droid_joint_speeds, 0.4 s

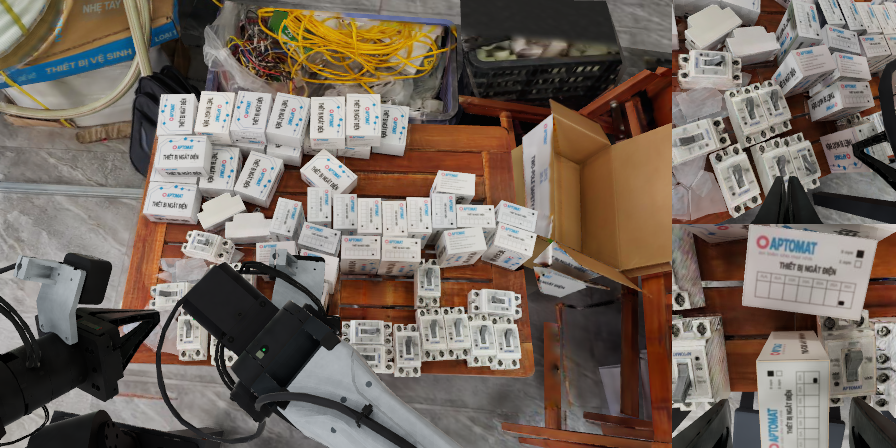R joints 60 92 63 -52 9 52, 178 28 90, 22 7 -97, 13 -99 -4, 57. L joints 26 30 37 -68 40 16, 160 187 168, 61 -42 -67, -17 -90 40, 3. Camera 103 -36 703, 36 6 -93, 17 -99 0

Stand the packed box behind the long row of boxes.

[0.00, 0.10, 0.01, -0.02, 0.01, 0.01, 0.41, 0.00, 0.00, 0.01, -0.01, 0.00, 0.00, 0.97]
